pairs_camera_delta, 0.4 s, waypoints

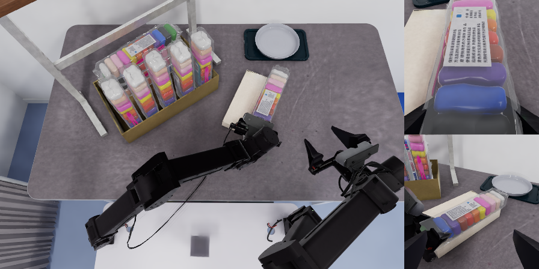R 329 6 685, -40 -72 57, 91 -40 14, 87. L 197 -38 868, 33 -52 78, 91 38 -13, 58. Camera 868, -1 -35 -94

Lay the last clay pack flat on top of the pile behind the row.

R: position x=+0 y=+0 z=+0 grip=+1 | L: position x=+2 y=-5 z=-14 rotation rx=+0.7 ry=+0.7 rz=+0.3 grip=-40
